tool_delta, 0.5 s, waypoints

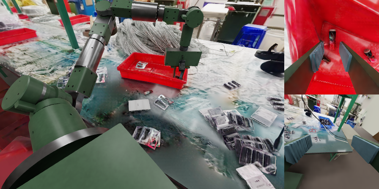R 446 77 -297, 72 37 59, 69 -29 -66, 86. L 186 363 545, 0 100 -1, -100 0 4, 32. Base. Head 49 41. Camera 399, 0 66 75, 100 0 0

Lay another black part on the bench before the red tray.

R500500500 L502499517500500500468 B500500500
